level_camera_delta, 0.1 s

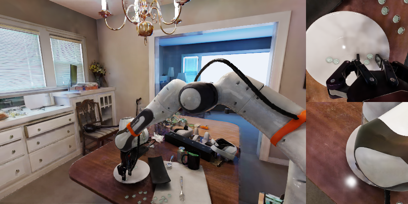R -151 593 754, -2 100 -6, -47 -7 -88, 49. Camera 621, 0 20 98, 100 0 0

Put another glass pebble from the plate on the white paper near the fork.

R499501499501500501460
